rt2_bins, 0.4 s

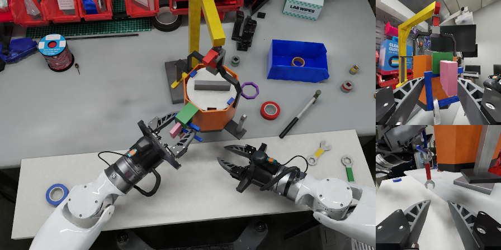R 406 -72 66, 57 78 -27, 79 -61 -8, 33. L 451 21 192, 58 -79 21, -80 -59 -3, 48. Camera 94 51 899, 44 -4 -90, -8 -100 0

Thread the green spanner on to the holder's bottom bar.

0 145 97 121 110 168 121 142 128 128 128 128 128 128 98
